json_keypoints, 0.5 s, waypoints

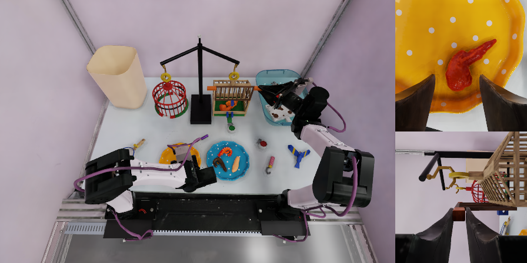R 403 -218 293, 78 63 2, 2 0 -100, 14. L 163 86 32, 68 18 -71, 28 -96 2, 54. Camera -123 9 849, 51 3 -86, 1 -100 -3
{"right": {"points": [309.2, -293.7, 290.2, 402.2, -218.5, 309.5, 403.0, -218.4, 275.7]}, "left": {"points": [81.7, 64.2, 117.7, 173.4, 50.7, 32.9, 152.6, 121.5, 31.3]}}

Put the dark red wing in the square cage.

{"right": {"points": [309.0, -293.7, 290.1, 402.1, -218.4, 302.3, 402.6, -218.3, 282.4]}, "left": {"points": [85.8, 63.1, 112.1, 178.0, 50.8, 27.7, 157.1, 121.8, 27.0]}}
